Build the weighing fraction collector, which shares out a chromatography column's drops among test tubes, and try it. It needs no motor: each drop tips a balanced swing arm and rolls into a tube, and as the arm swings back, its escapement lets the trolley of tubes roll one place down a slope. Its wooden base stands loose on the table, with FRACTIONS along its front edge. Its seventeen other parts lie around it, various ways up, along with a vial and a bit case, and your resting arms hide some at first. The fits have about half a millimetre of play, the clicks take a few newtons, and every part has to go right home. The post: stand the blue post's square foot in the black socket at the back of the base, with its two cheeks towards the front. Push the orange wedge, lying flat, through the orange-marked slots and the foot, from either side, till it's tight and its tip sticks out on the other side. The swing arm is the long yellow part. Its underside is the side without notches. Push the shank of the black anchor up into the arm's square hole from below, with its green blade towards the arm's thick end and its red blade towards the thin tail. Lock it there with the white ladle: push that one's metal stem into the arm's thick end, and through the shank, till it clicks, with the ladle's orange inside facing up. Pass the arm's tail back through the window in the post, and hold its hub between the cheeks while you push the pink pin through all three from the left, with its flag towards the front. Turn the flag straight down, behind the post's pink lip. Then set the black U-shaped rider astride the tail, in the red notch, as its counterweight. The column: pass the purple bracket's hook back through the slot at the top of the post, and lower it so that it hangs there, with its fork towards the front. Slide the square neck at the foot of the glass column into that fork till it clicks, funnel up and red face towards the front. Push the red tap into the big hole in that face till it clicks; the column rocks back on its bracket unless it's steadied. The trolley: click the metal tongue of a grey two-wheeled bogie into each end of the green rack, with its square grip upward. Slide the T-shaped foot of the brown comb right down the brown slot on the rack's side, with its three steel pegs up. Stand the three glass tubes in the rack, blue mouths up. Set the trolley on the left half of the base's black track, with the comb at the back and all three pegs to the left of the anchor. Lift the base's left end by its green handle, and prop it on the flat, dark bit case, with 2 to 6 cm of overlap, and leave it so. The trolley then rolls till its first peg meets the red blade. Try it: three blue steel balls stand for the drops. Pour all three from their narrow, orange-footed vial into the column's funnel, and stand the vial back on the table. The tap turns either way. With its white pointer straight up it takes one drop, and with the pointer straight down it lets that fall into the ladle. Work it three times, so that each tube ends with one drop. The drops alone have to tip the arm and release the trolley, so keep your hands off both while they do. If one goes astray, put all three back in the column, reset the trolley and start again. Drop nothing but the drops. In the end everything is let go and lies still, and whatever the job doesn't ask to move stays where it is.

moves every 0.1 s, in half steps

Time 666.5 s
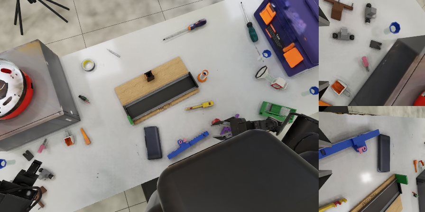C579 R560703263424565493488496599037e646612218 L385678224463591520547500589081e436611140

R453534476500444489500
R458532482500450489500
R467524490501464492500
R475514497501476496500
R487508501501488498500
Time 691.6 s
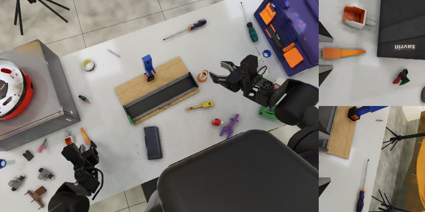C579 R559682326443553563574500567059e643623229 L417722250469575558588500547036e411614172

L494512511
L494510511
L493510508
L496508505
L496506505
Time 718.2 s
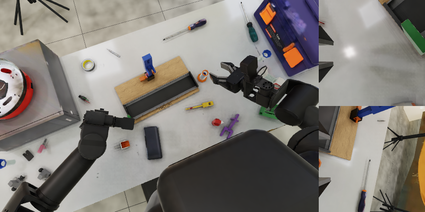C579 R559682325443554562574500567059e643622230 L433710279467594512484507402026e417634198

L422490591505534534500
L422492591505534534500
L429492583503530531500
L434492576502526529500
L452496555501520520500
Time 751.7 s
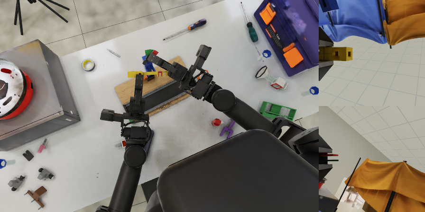C579 R494649324413468538490586549018e606654247 L484655309513455589511412454022e464657180

R487496489 L534504493501510498490
R489496490 L536504494501510498490
R489496490 L536502494498510499490
R489496490 L536502494498510499490
R489494490 L536502494498510499490
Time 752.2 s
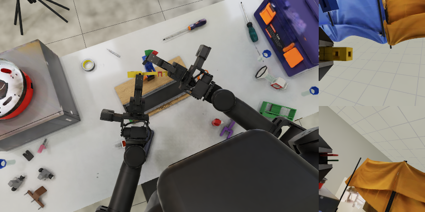C579 R493649324413468538490586549018e606654247 L484656309513455589511412454022e464657180

R489494490 L536502494500510500490
R489494490 L536502494500510500490
R489494490 L536502494500510500490
R489494490 L536502494498510499490
R489494490 L536502494498510499490
R489494490 L536502494500510500490
R489494490 L536504494500508500490
R489494490 L536502494500508500490
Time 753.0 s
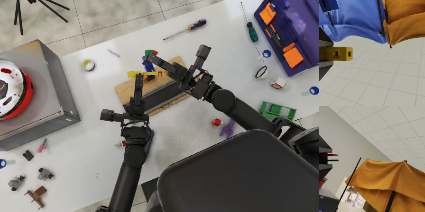C579 R493649324413469538490586549018e606654247 L484655309512455588511412454022e464657180

R489494490 L536502494499510497490
R489494490 L536504494499510497490
R489494490 L536504494498510499490
R502498494 L536502494498510499490
R513500499500500500490 L536502494500510500490
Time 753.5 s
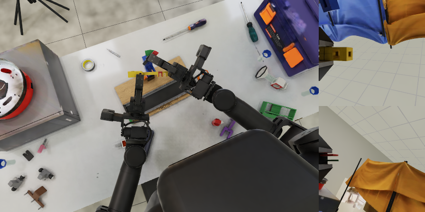C579 R494649323413468537489586549018e606654247 L485655309513455588511412454022e464657180

R515502499 L532504493500508500490
R514502497 L527502495500506500490
R515500499 L521500495499506497490
R518500502 L517500495
R518498504 L511500498
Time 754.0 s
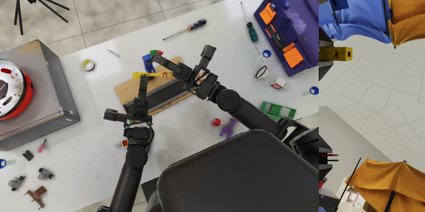C579 R498649324413468538490587549018e610653246 L489656309516455588508412454022e464657179

R517498506 L504500500
R515498506
R514500503
R514500503
R514498503
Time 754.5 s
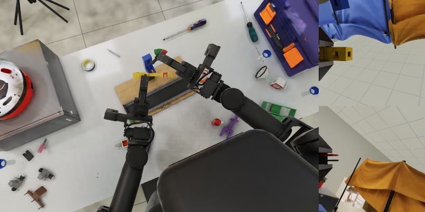C579 R502649325413469538490587549018e612652246 L489656308516455588508412454022e464657179

R509498503
R504500501
hold
hold
L496516492488508508490
L492530486475516516490
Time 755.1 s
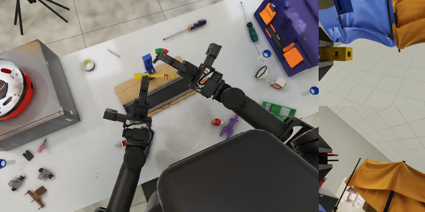C579 R502649325413468538490586549018e613651246 L489659308522462590510409460022e459655178

L465544481463518525490
L449548477455520530490
L439548475453520534490
L441546476455522535490
L440548478453522534490
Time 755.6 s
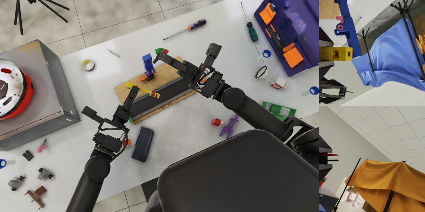C579 R502649325413468538490586549018e613651246 L479672302542507591529404494022e435643172

L439546482455522537490
L439544482455522537490
L438546484455522535490
L435546485455522535490
L435550485455520535490
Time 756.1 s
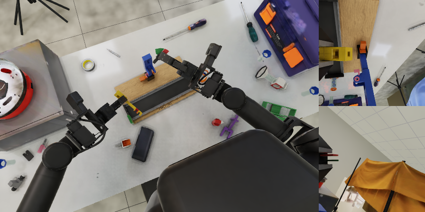C579 R502649325413468538490586549018e613651246 L463689294548563561562426527022e415629184

L435548487455520535490e481498570
L436550487453522534490
L439548492456522533490
L440550491456520533490
L440556489454520532490
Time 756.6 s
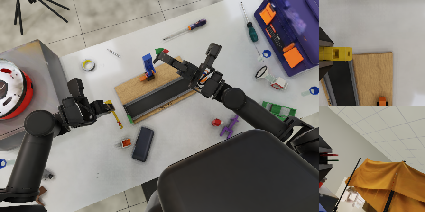C579 R502649325413468538490586549018e613651246 L446705287530594516587466537022e414630205

L441560487454520532490
L447560489457518529490
L452560491461516526490
L468550495474512518490
L479538499485506512490
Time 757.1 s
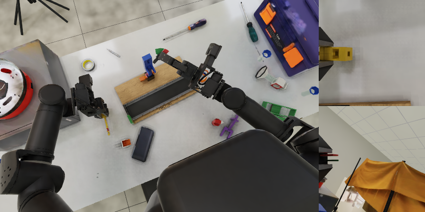C579 R502649325413468538490586549018e613651246 L435720283507598481596498529022e422631229

L489520500494502504490
L499504504
hold
hold
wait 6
L498504499500498500490
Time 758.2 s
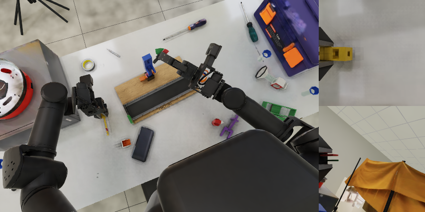C579 R502649325413468538490586549018e613651246 L434721283506598480596499528022e423631231

L496508499
L496510499502496501490
L498510499
L495512496502496501490
L494510498e492492499
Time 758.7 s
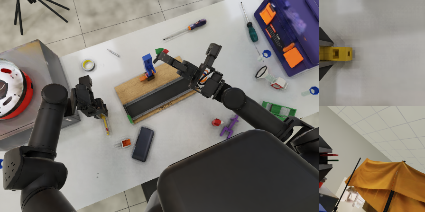C579 R502649325413468538490586549018e613651246 L433724283507598481595499531022e423632231

L497508497e492490504
L496504499
L500504500
L500506500
L499504502
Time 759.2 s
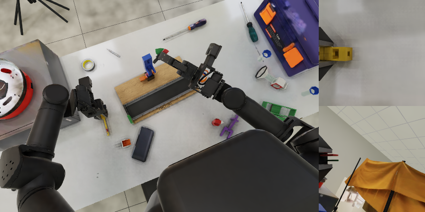C579 R502649325413468538490586549018e613651246 L433725282507598481595499531022e422631231

hold
L500500500
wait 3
L500500500500500500517
L500500500500500500517
L500500500500500500514
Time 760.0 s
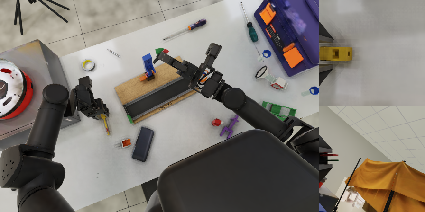C579 R502649325413468538490586549018e613651246 L433725283507598482595499531035e423630231

hold
hold
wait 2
L499488502
L498474506
L495454507508500503500
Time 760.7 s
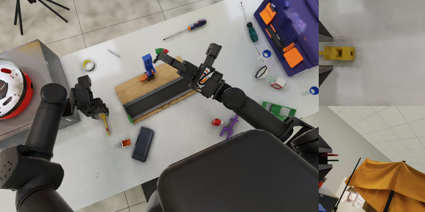C579 R502649325413468538490586549018e613651246 L433722283507598481595499531037e422630231

L496440505513500505500
L502454488529500508500
L508472477542502513500
L515484459549502516500
L521488454556502516500
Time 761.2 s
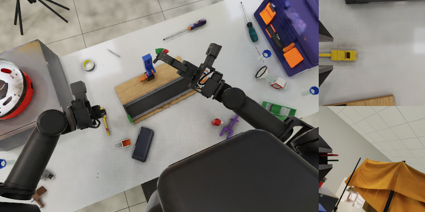C579 R502649325413468538490586549018e613651246 L432711281493598519595500532037e411626203

L524492445558504517500
L525498443556504516500
L528504440548504514500
L528510442542502513500
L522514453529500508500
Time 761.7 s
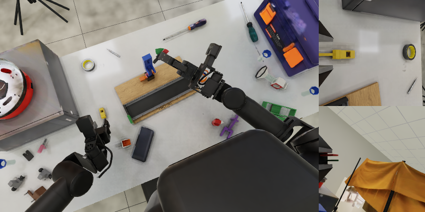C579 R502649325413468538490586549018e613651246 L436709272480575563595500530037e409618179

L516516461518500504500
L505508481509500503500
L504508489
hold
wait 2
L497512509
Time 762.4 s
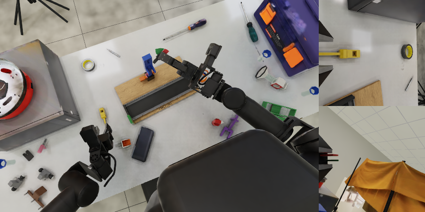C579 R502649325413468538490586549018e613651246 L437711269479571567595500530037e411619176

L494522521
L490530533
L487534540
L485532539
L488526534
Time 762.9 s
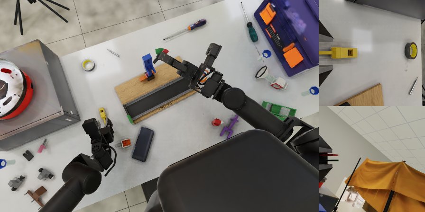C579 R502649325413468538490586549018e613651246 L435718276479571567595500530037e415627179

L490522528
L493516519
L493512514
L495512513
L495510513
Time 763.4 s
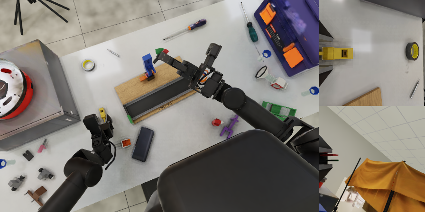C579 R502649325413468538490586549018e613651246 L434723281479571567595500530037e417631182

L496508511
L497508509
L497506508
L497506508
L497508508
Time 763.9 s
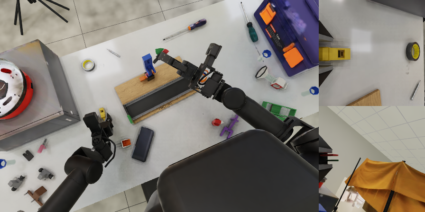C579 R502649325413468538490586549018e613651246 L433725283478571568595500530037e418633183

L500506506500500500463
L501502503500500500463
L500500500500500500476
L500500500500500500479
L500500500500500500479
L500500500500500500479
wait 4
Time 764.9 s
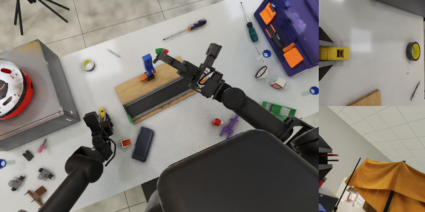C579 R502649325413468538490586549018e613651246 L433725283478570568595500531022e418633183

L500488500
L500476500
L521444508512502485490
L541414515522504470490
L558412517529504462490
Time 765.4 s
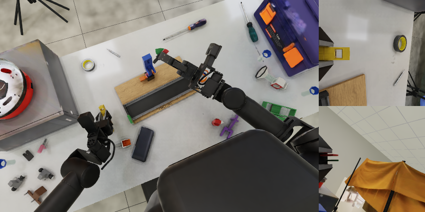C579 R502649325413468538490586549018e613651246 L439712286490565576594482528022e415628180

L567420520533504457490
L571432515534504453490
L568434517534504453490
L568438517532504452490
L581430523537506452490e540538478
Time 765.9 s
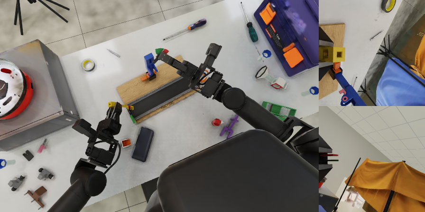C579 R502649325413468538490586549018e613651246 L458693291517535592577437510022e419630176

L567440520534504455490e547546481
L563444519534502453490
L563442519534502453490
L565444520532504452490
L567444520534504453490
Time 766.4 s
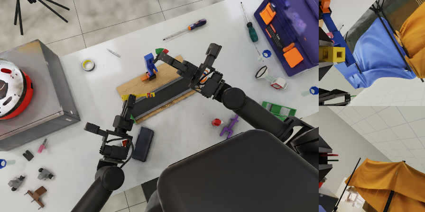C579 R502649325413468538490586549018e613651246 L476677296527494596542411482022e432642175

L566444522534504455490
L561448520530504458490
L555452518529504462490e572544520
L542466513521502472490e558532515
L524480511514500480490
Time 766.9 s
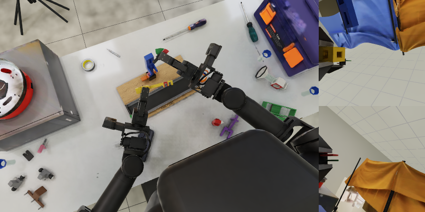C579 R502649325413468538490586549018e612651245 L489665301523461589511410458022e448653179

R500514483496510505490 L511492506506500489490
R499528468493518508490 L505496504
R488544445487522512490
R488548440486526514490
R481542448488516510490
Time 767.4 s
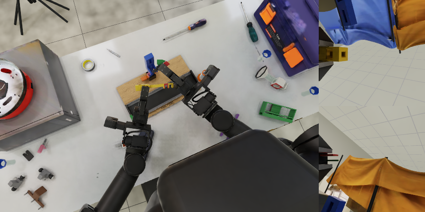C579 R502657316424465555492589545018e605654231 L488664302520460589510410457022e449654180

R473528458492506505490 L510498497
R482508480 L517498495
R486504486e499500504 L519498494500506500490
R490498492e504500508 L522498493500506500490
R491496497 L521498495501506498490
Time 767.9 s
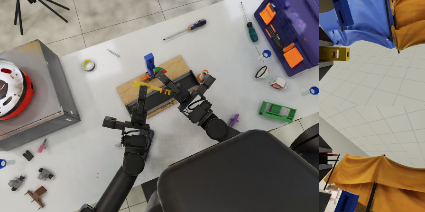C579 R500660313426465558492590543018e603654227 L487664302519460590511410457022e449654180

R492496499 L521498495501506498490
R492496497 L522498493501506498490
R492496497 L522498493501506498490
R492496497 L522500493501506498490
R492496497 L522500493501506498490
R492496497 L522498493501506498490
R492496497 L522498493501506498490
R492496497 L522498493501506498490
R492496497 L522498493501506498490
R492496497 L522498493501506498490
R492498497501500503490 L522498493501506498490
R494500498501502503490 L522498493501506498490
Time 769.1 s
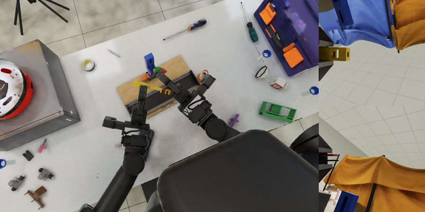C579 R501660313427464558491589544018e603655227 L487664302519460589511410457022e449654180

R491500497500502504490 L522498493501506498490
R485498494 L522498493501506498490
R481498493500502504490e496504518 L522498493501506498490
R481496493e496506522 L524498494501508498490
R478496490500498504490 L526500493501508498490
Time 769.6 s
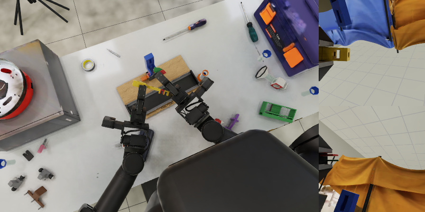C579 R500661312430462560490589545018e601655229 L486664302519459589511410457023e449654181

R479494492500500504490 L529500491501508498490
R479492494500502506490 L529500491499508497490
R479490494502500507490e487506517 L531500490499508497490
R500500500500500500490 L534500489501510498490
R500500500500500500490 L536502490499510497490
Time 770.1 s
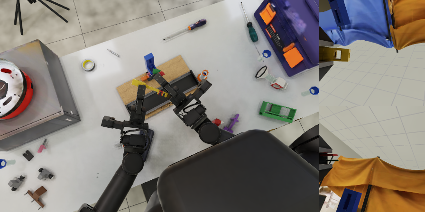C579 R499662312431461561490589545018e601656230 L486664303519459589511410457023e449654181

R500496500 L534502489499510497490
R498494499 L529502491499508497490
R499494497 L529502491501508498490
R499494497 L527502491501508498490
R501494498 L527502491498508499490
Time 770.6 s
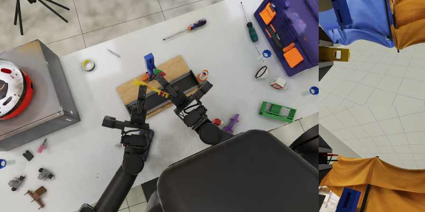C579 R500662311432461562490589545018e601655229 L487664302519459589511410457023e449654181

R501492498 L526500493498506499490
R501492498 L524500492501506498490
R501494498 L522502491499506497490
R501494498 L520504492499506497490
R503494499 L520504492
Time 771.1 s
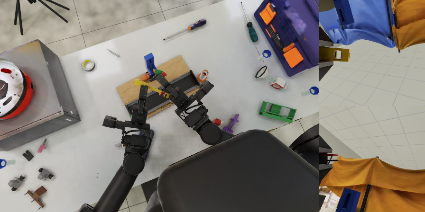C579 R501662311432461562490589545018e602655229 L488664302520459589510410457023e449654181

R503494499 L517502494
R500494500 L517502494
R498494499 L515502495
R496494499 L515502495
R494494498 L515502495
R492494497 L515502495
R492494497 L515502495
R492494497 L515502495
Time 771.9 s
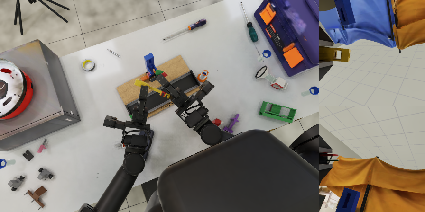C579 R501662311432461562490589545018e602655228 L488664302520459589510410457023e449654181

R492494497 L515502495
R492494497 L515502495
R492494497 L515502495
R492494497 L515502495
R492494497 L515502495
R492494497 L515502495
R502498494 L515502495
R510500491 L515502495
R514502490 L513502494
R513502494 L508500496
R517500500
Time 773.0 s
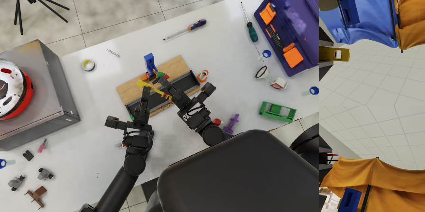C579 R503663309432461562489589545018e604654227 L490664301522460589508410457023e449654180

R522498504e523494513
R516498504e519496513
R508498501
R510496502
R512496502
